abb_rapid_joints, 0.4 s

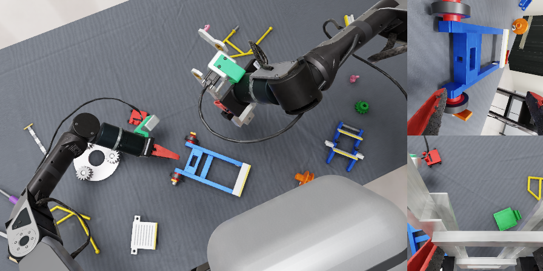R joints 51 148 -46 -23 -85 75, 423 -96 286, 49 17 -86, 47 -88 8, 72. L joints -19 154 -110 -46 75 14, 386 92 91, -55 -67 -50, -36 -35 86, 69. Camera 217 68 923, 21 -10 -97, -44 -90 0
T_ROB_R: MoveAbsJ [51.3,147.9,-45.9,-22.6,-85.1,74.9], vmax, fine, tool0;
T_ROB_R: g_MoveTo 72.0;
T_ROB_L: MoveAbsJ [-18.6,153.7,-110.5,-45.6,75.3,14.5], vmax, fine, tool0;
T_ROB_L: g_MoveTo 69.2;

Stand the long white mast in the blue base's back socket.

T_ROB_R: MoveAbsJ [37.9,150.3,-42.2,-42.4,-84.7,73.2], vmax, fine, tool0;
T_ROB_R: g_MoveTo 31.6;
T_ROB_L: g_MoveTo 69.4;
